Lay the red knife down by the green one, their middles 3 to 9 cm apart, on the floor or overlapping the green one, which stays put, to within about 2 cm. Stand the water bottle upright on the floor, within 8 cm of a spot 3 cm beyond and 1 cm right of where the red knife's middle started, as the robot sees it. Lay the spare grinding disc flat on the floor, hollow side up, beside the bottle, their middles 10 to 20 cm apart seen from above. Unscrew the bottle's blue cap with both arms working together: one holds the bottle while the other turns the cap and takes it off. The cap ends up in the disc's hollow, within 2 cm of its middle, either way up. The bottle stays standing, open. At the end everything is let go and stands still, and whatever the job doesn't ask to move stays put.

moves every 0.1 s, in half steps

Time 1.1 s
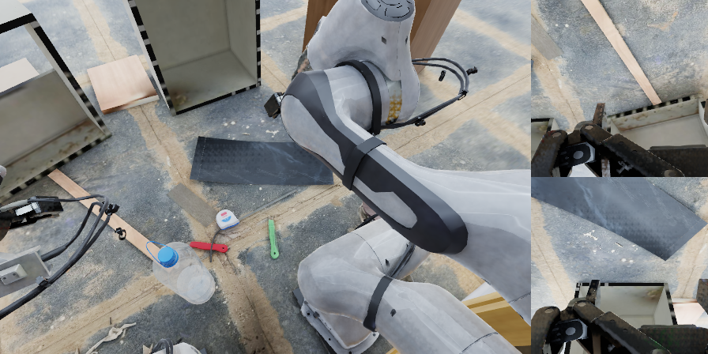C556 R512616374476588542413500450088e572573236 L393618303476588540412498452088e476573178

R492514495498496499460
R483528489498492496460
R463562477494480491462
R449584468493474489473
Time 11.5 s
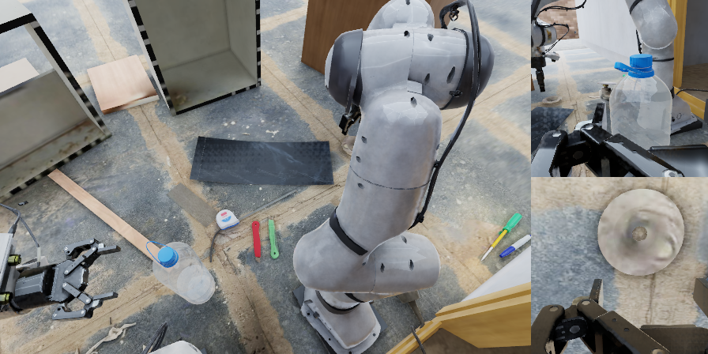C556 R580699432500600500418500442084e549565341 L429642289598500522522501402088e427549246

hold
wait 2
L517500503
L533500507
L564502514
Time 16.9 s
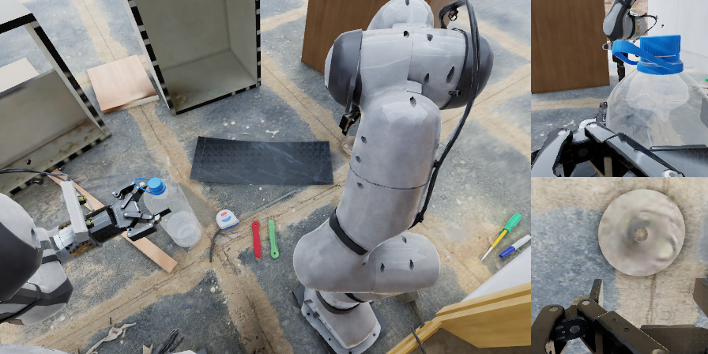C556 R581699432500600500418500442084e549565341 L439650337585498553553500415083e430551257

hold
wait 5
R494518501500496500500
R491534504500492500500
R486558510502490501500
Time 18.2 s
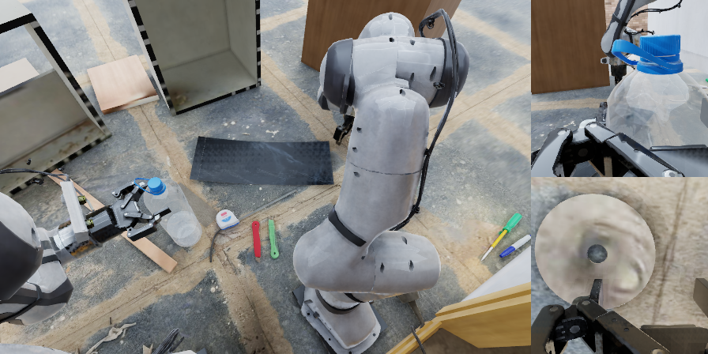C556 R578715434500600500423500436084e549573349 L439650337585498553553500415083e430551257

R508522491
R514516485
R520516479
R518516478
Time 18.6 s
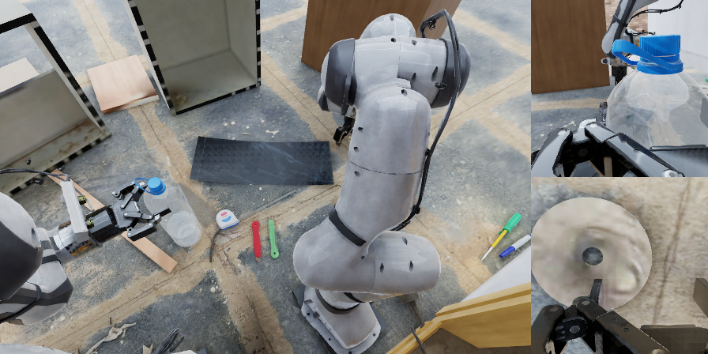C556 R578715434500600502424501435084e550573349 L439650337585498553553500415083e430551257

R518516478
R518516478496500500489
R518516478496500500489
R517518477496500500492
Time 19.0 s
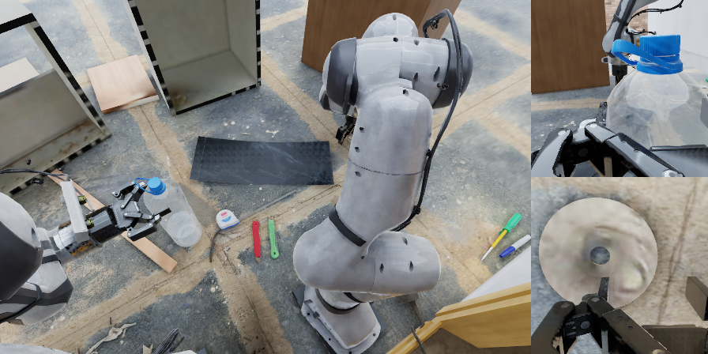C556 R579714434500600503424502435072e550573349 L439650337585498553553500415083e430551257

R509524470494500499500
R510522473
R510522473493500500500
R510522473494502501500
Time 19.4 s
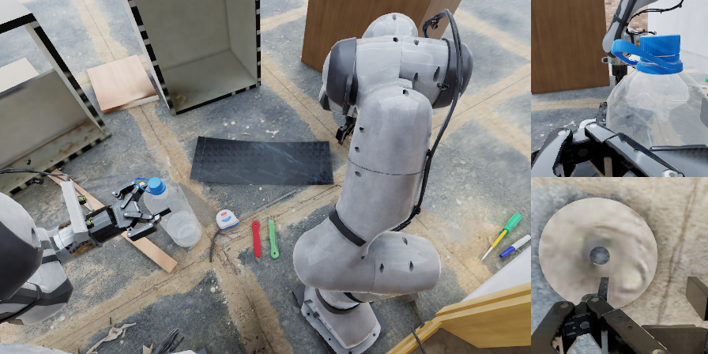C556 R579714434500600503424502435073e550573349 L439650337585498553553500415083e430551257

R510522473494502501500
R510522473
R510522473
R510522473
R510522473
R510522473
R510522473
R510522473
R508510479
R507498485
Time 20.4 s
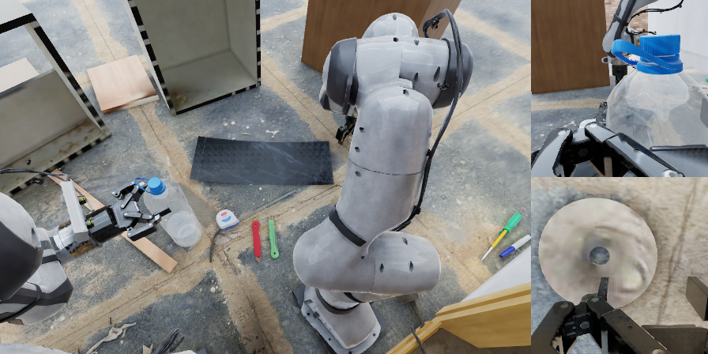C556 R579714434500600502424501435073e550573349 L439650337585498553553500415083e430551257

R509478501494500499511
R509456520497500498511
R515462547500500500508
R525486554
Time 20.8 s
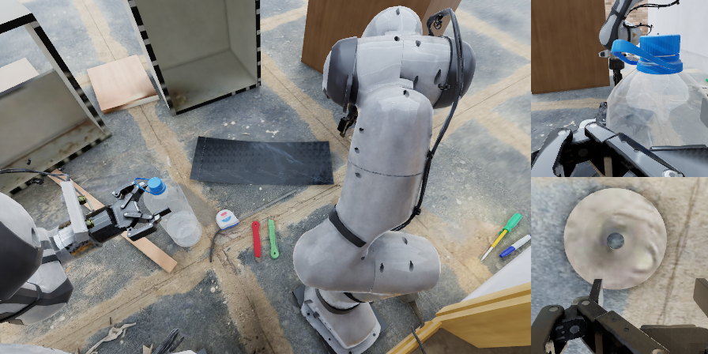C556 R582708440500600500424500435084e551572349 L439650337585498553553500415083e430551257

R530510542
R517508529
R498496511
R499494502
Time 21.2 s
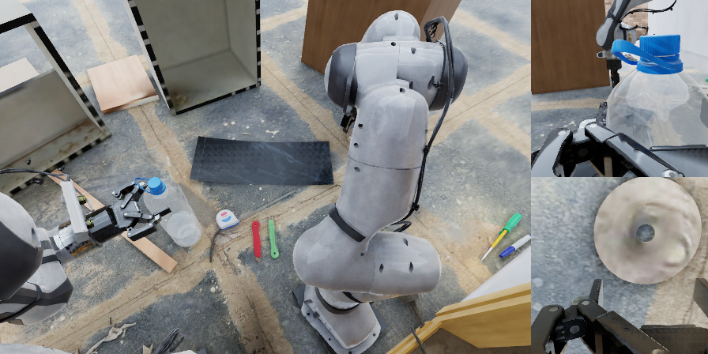C556 R585709445500600500424500435084e552577352 L439650337585498553553500415083e430551257

hold
hold
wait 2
R496506500500492500500
R490512501500486500500
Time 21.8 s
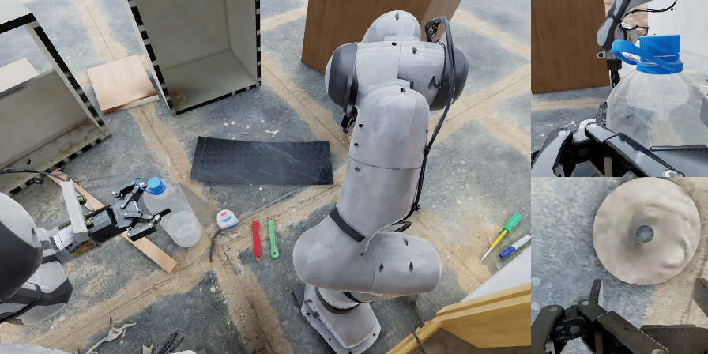C556 R584709444500600500426500432084e552577353 L438650337585498553553500415083e430551257

R490526501500486500500
R494538501500488500500
R504538498500494500500
R510530495
